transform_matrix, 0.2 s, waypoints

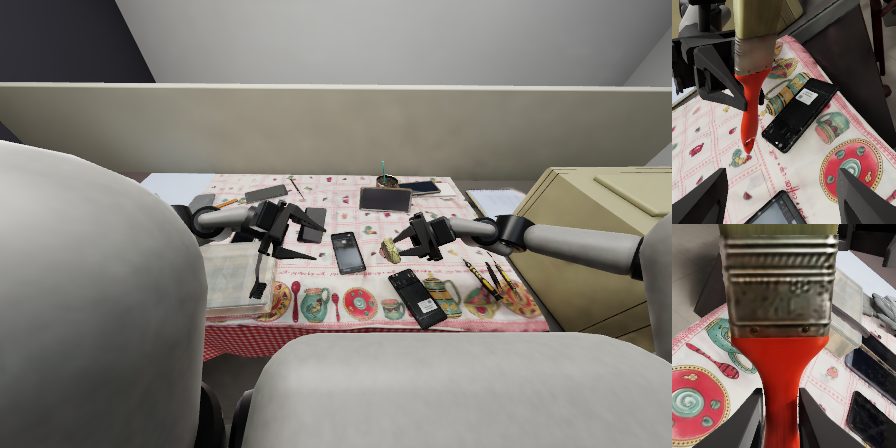R 346 -50 148, -21 93 -30, 78 34 52, 17. L 332 99 190, -17 -94 -31, -83 30 -48, 55. Base. Camera 63 61 508, 71 0 -70, 0 -100 0
right matrix: -0.589 0.780 -0.209 0.346 0.122 0.342 0.932 -0.050 0.799 0.524 -0.296 0.148; gripper: 0.017
left matrix: -0.539 -0.825 -0.168 0.332 -0.173 0.303 -0.937 0.099 0.824 -0.477 -0.306 0.190; gripper: 0.055
base: 0.000 0.000 0.000

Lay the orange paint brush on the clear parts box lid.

right matrix: -0.515 0.843 -0.153 0.343 0.097 0.235 0.967 -0.036 0.852 0.483 -0.202 0.154; gripper: 0.000
left matrix: -0.479 -0.869 -0.128 0.328 -0.125 0.212 -0.969 0.085 0.869 -0.448 -0.210 0.197; gripper: 0.056
